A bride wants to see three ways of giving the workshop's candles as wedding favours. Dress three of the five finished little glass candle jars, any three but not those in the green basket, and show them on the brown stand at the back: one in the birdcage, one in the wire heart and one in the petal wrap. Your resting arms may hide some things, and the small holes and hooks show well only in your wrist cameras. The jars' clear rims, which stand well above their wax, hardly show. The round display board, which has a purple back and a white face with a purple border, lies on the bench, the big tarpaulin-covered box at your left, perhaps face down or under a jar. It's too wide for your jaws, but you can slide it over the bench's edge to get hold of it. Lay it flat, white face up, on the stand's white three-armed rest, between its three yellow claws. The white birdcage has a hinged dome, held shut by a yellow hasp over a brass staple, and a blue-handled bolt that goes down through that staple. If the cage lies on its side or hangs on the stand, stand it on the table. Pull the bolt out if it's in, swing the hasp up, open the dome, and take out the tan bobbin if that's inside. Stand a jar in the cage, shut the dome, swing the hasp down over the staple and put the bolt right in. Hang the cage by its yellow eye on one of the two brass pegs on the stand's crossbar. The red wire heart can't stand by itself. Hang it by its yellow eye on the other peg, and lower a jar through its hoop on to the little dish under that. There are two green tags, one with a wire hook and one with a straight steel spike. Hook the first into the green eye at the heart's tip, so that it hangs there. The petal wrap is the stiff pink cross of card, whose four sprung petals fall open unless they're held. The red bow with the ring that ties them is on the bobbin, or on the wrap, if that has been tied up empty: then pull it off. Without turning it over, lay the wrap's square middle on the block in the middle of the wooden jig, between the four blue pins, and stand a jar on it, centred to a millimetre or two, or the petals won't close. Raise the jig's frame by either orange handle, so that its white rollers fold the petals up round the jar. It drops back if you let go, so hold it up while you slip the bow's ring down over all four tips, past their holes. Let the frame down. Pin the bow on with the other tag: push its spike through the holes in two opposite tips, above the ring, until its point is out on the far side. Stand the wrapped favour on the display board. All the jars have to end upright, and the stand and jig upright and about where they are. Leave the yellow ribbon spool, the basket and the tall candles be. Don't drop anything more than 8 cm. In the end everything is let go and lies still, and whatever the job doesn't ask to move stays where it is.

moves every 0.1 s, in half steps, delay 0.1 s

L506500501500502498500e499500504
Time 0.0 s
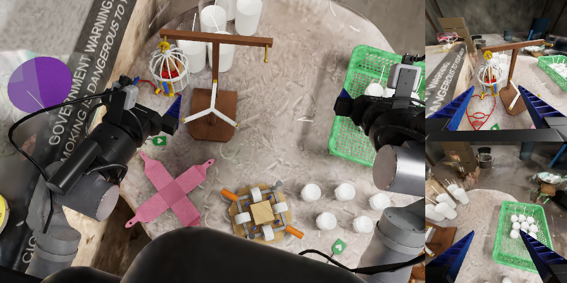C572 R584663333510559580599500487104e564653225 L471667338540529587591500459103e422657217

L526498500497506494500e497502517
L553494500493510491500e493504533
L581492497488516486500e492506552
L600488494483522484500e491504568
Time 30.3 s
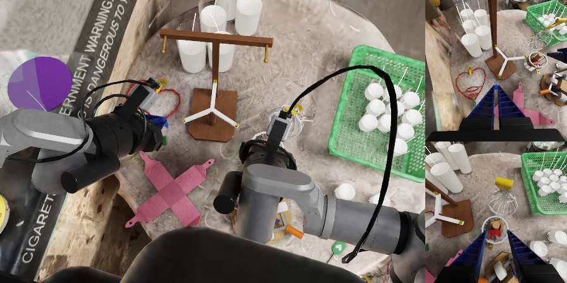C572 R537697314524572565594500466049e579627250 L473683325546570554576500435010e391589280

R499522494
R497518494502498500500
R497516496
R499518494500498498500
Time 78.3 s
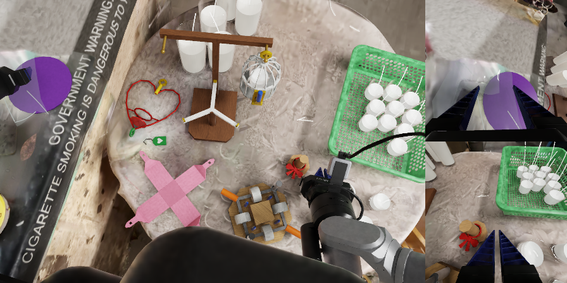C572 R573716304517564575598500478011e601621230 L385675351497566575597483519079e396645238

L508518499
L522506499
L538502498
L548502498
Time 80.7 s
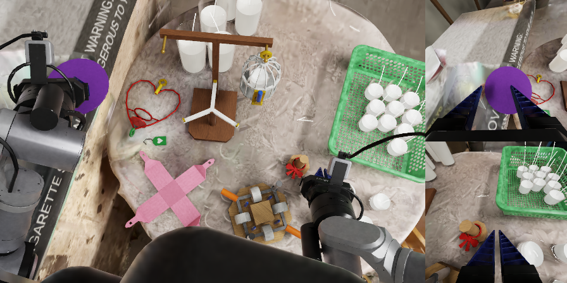C572 R573716304517564575598500478011e601621230 L417663341471560575595527515057e407651243

L536490472498508539483
L535496476499508531493
L525498482500506524500e531516493
L522498482497504523500e541522488
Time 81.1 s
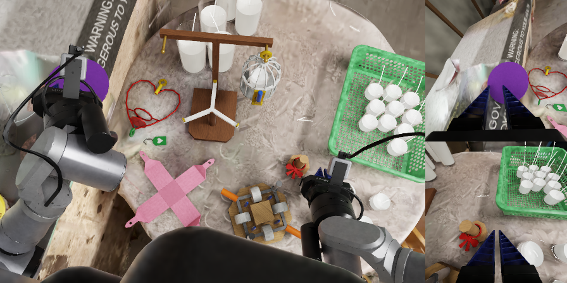C572 R573716304517564575598500478011e601621230 L422661336460552576586550511031e409652245

L524504482497504519500
L527504480498504527500
L530504473498506537500e537518478
L534510474496508539500e543522467
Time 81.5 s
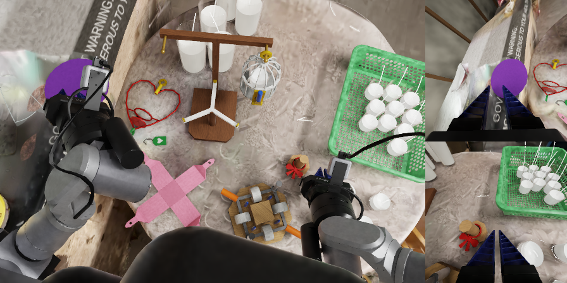C572 R573716304517564575598500478011e601621230 L426661331452544576575566509031e415655244

L530518473496506537500
L523522480498506537500
L522524482498506537500e523510466
L516528485496506537500e528512457
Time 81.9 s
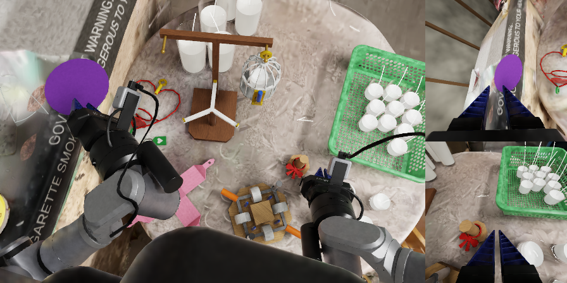C572 R573716304517564575598500478011e601621230 L431663327445530578554584506031e421657239

L512534486495506533500
L507536493497506535500
L506538497497506535500e511504482
L502538500497504533500e514504484
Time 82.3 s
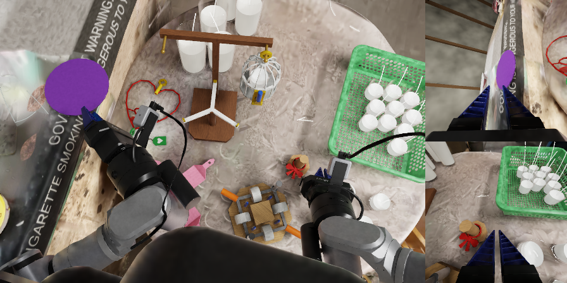C572 R573716304517564575598500478011e601621230 L433669325442517580532595503031e424659234

L500536498496502527500
L500528500497504523500
L504516501500502512500
L502512502500502510500
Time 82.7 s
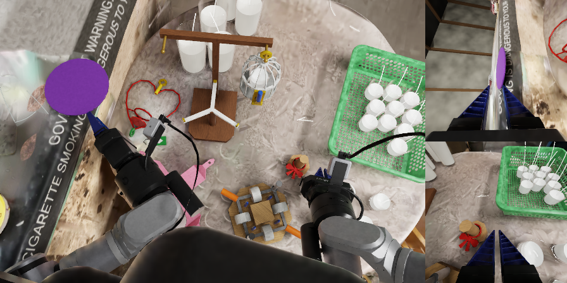C572 R573716304517564575598500478011e601621230 L433675325441508581514599501031e425659233

L502512502500502512500
L502516500500502514500e509502493
L502514500500502512500e509502494
L500518500498502512500
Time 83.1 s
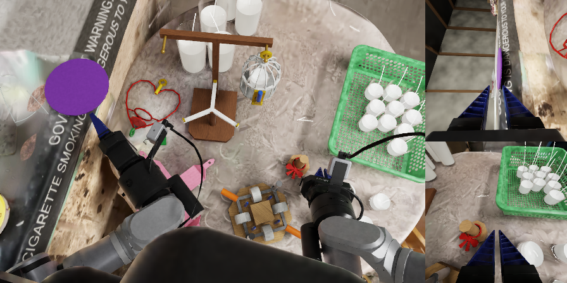C572 R573716304517564575598500478011e601621230 L433677325442502581506600501031e426659233

L500514500500502512500
L500506500499502506500
L502502500
hold
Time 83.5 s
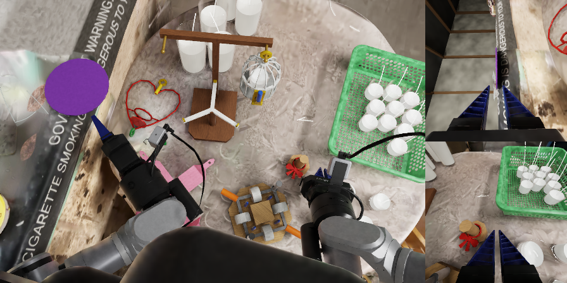C572 R573716304517564575598500478011e601621230 L433679325443499582500600500031e427659233

hold
hold
L491502518
L482502529
L478498530
